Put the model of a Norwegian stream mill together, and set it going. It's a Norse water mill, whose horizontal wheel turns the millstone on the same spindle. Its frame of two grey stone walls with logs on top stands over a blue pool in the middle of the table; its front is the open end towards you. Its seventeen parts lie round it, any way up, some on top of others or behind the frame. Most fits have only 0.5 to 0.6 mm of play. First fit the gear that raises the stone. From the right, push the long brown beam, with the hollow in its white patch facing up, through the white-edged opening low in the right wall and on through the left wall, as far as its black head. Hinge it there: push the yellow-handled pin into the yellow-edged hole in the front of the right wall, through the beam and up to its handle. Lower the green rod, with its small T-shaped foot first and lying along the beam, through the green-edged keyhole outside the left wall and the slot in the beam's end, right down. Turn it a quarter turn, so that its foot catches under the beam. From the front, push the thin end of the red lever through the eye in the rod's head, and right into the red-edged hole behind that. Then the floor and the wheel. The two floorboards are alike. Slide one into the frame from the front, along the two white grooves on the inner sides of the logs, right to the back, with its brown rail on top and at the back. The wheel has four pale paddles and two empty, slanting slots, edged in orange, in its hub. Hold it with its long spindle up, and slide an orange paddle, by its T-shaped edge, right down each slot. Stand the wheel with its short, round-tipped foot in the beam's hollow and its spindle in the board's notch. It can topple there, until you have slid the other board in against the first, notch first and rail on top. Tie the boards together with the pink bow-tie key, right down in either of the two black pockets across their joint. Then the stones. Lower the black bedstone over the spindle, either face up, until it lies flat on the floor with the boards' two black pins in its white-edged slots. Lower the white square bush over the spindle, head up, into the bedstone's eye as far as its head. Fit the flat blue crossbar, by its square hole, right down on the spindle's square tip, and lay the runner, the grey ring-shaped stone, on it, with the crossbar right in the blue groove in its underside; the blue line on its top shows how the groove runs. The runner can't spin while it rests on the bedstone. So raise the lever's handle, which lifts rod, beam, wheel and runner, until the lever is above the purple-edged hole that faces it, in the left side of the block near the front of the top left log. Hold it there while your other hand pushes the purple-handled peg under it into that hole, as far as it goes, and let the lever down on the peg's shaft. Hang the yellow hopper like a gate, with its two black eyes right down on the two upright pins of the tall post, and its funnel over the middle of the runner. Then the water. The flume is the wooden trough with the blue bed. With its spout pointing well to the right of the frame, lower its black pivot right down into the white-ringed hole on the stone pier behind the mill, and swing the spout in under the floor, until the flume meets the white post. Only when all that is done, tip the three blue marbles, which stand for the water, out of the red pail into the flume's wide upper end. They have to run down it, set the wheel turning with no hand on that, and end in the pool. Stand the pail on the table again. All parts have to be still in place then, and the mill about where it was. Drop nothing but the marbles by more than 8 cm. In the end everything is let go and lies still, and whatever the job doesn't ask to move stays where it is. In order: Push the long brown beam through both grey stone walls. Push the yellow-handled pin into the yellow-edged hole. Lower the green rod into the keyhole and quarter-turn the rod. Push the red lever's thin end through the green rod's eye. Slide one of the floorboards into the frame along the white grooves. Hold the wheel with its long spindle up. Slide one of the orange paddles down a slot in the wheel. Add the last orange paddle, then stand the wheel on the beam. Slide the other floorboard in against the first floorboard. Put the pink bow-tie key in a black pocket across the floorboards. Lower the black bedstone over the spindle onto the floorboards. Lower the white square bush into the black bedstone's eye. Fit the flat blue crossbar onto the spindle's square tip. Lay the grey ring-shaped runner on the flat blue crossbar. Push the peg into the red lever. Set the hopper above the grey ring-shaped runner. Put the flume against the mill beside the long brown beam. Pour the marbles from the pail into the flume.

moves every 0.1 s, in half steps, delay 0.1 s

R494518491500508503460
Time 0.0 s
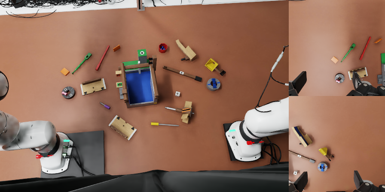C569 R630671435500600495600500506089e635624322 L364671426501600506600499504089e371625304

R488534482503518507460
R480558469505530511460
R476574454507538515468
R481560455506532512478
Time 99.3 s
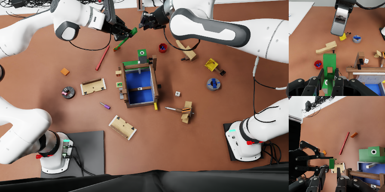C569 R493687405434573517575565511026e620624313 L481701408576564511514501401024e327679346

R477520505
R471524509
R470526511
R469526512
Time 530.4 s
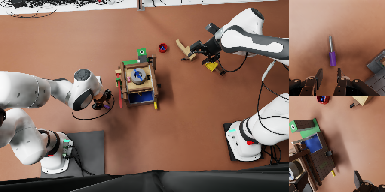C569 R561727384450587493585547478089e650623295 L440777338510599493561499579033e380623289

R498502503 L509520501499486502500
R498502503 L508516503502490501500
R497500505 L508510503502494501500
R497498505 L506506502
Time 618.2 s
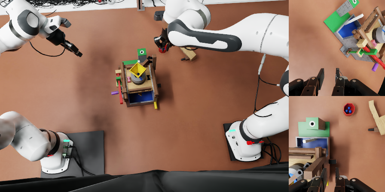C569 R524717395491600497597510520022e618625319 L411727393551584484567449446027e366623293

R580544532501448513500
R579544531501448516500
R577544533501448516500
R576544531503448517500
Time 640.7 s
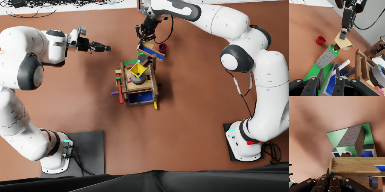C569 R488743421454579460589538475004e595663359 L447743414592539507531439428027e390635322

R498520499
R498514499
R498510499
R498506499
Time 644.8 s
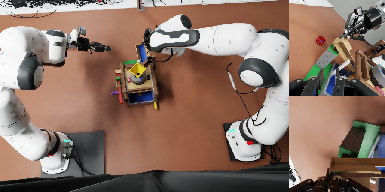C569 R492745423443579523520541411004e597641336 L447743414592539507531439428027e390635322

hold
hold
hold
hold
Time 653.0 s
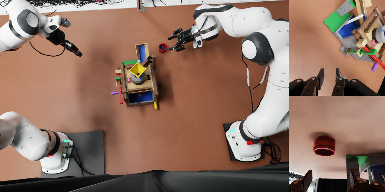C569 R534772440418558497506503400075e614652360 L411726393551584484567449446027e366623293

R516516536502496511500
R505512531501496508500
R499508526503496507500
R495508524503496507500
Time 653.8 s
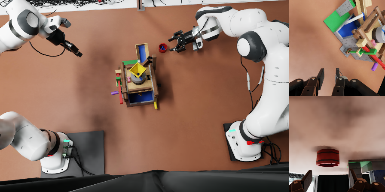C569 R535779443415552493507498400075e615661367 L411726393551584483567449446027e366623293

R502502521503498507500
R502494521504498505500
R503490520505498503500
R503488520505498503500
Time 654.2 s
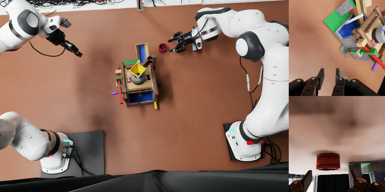C569 R535782444414551492508497400075e615663369 L411726393551584483567449446027e366623293

R505486518505498503500
R506488516
R507492515
R506496509
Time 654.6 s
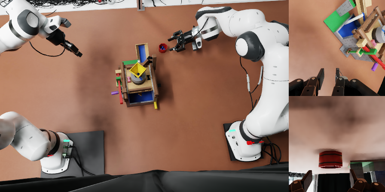C569 R535780445414550493508498400075e615663369 L411726393551584484567449446027e366623293

R503500502
hold
hold
hold
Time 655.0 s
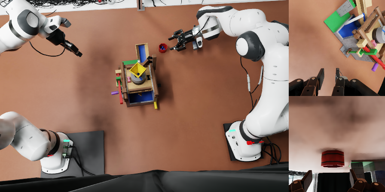C569 R535780446414550493508500400075e615664369 L410726393551584484567449446027e366623293

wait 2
R494502498500504500500
R488504496500508500500
R481508496500508500500
R475514497500508500500
R472520498501508498500
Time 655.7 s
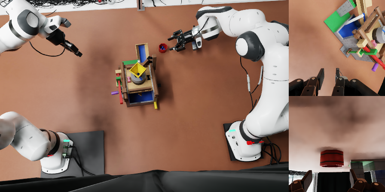C569 R534780446413549492508499400075e615664369 L410726393551584484567449446027e366623293

R470522501502508497500
R468524507502508497500
R469524510502508497500
R476518513502508497500
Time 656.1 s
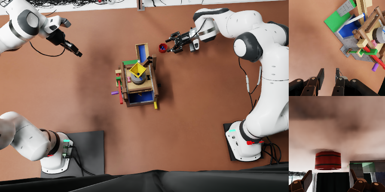C569 R530782444413549492508499400075e613665370 L410726393551584484567449447027e366623293

R478518514502508497500
R480516515501508498500
R480516515501508498500
R480516515501510498500
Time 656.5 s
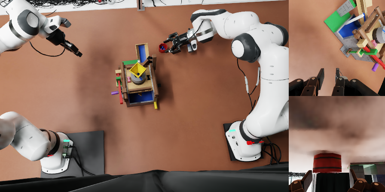C569 R527784444413549492509499400075e612667370 L410726393551584484567449447027e366623293

R481516513502510497500
R481516513502510497500
R479514512502508497500
R485512511502508497500
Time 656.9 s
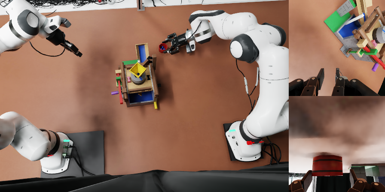C569 R525786444413549492508499400075e611669370 L410726393551584484567449447027e366623293

R491510513501508498500
R494508513501508498500
R495506514501508498500
R496506512501508498500
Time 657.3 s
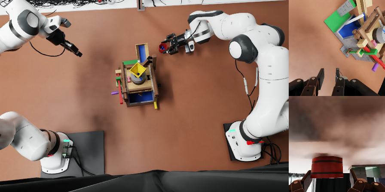C569 R524786444413549492509499400075e610669371 L410726393551584484567449446027e366623293

R496504512501508498500
R496504509501508498500
R497504505
hold
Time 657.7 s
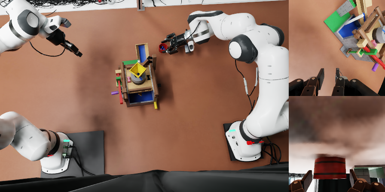C569 R523787445413549495506499400075e610670371 L410726393551584484567449446027e366623293

hold
hold
hold
hold
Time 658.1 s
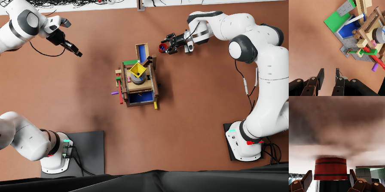C569 R523787445413550496505500400075e610670371 L411726393551584484567449446027e366623293

R501498498500500500460
R501498498500500500460
R502498497500500500460
R502498497500500500460
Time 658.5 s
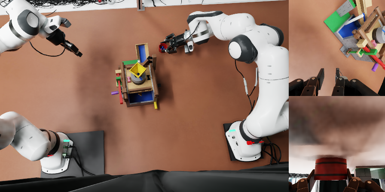C569 R523787446413550496504500400059e610670371 L411726393551584484567449446027e366623293

R502500497498498499460
R502500497498498499460
R502500497498498499460
hold
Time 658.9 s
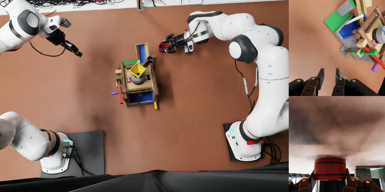C569 R523787446413550496504500400057e610670371 L411726393551584484567449446027e366623293

hold
hold
hold
hold
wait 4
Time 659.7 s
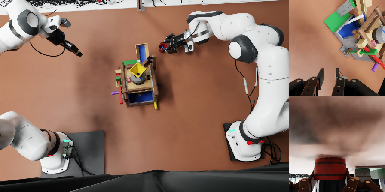C569 R523787445414550495505500400057e610670371 L411726393551584484567449446027e366623293

hold
R500480500
R500462500
R498436499
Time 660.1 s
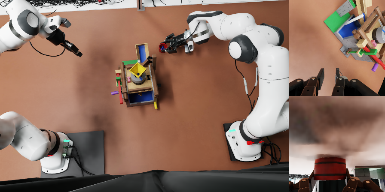C569 R523787445414551495505499400057e610669370 L411726393551584484567449446027e366623293

R495410497502498501490
R492380487502492501490
R489360478500488503490
R481348465499484502490
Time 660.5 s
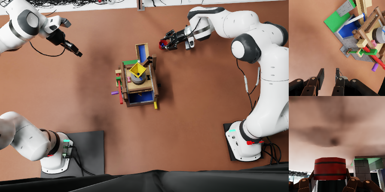C569 R523777446414551493508500400057e611664368 L411726393551584484567449446027e366623293

R473342454499482502490
R464344443500482500490
R459348437500482500490
R455352432500482500490
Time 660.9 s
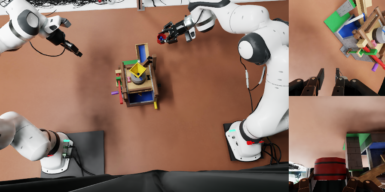C569 R518755441415551485518499402057e612653361 L411726393551584484567449446027e366623293

R452356429499482502490
R450360425500482503490
R447364423500482503490
R440384419500482503490
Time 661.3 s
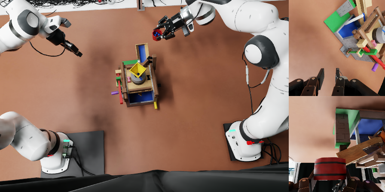C569 R510734431417551476527499404057e612645353 L411726393551584484567449446027e366623293

R435400415500482503490
R448456431500486503490
R463500452500488503490
R479528471499492502490
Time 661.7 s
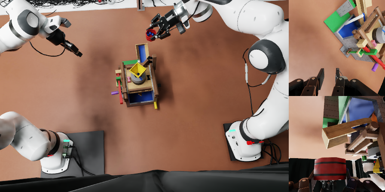C569 R501722420420551469536499407057e611641347 L411726393551584484567449446027e366623293

R489536488499494504490
R491532499501496506490
R489526505503496507490
R488516506504496508490
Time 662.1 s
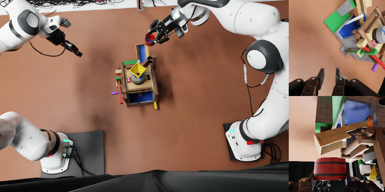C569 R501729417422552466538497408057e610642348 L411726393551584484567449446027e366623293

R487508508504498508490
R487506508504498508490
R486506510504500508490
R486508510504500508490
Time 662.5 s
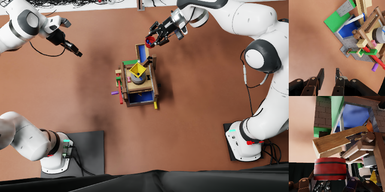C569 R501732416422552465539496408057e609643349 L411726393551584484567449446027e366623293

R485506511504500508490
R485502511504500508490
R485496511506500509490
R484492513506500509490
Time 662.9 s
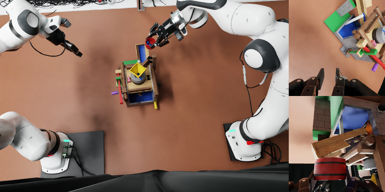C569 R501734416423552464540496408057e609644350 L411726393551584484567449446027e366623293

R484488513506500509490
R484488513504502508490
R485488514504502508490
R486492512503502507490
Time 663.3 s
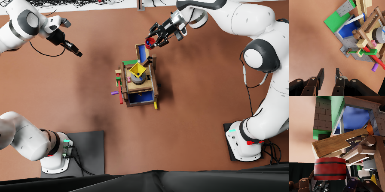C569 R501734416422552464540498409057e609644350 L411726393551584484567449446027e366623293

R492496511
R494500508
R497502505
hold
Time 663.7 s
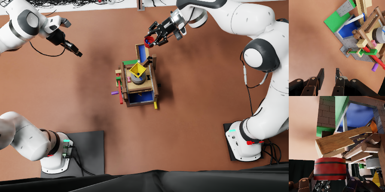C569 R499733417421550465540499408057e609644351 L411726393551584484567449446027e366623293

hold
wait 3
R501498498503498492490
R503498500506498487490
R503498500509494477490
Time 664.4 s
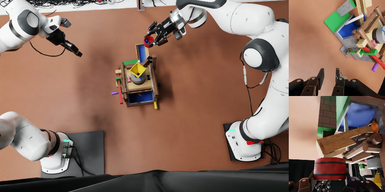C569 R499733418421550466540500408057e608645351 L411726393551584484567449446027e366623293

R504498498513492468490
R506496499517490458490
R507494500519490452490
R509492501523490450490
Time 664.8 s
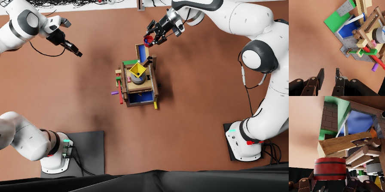C569 R499733418430562466544501410057e606645350 L411726393551584484567449446027e366623293

R509492504524490448490
R511496505527490448490
R511498508527488448490
R513500506527488448490
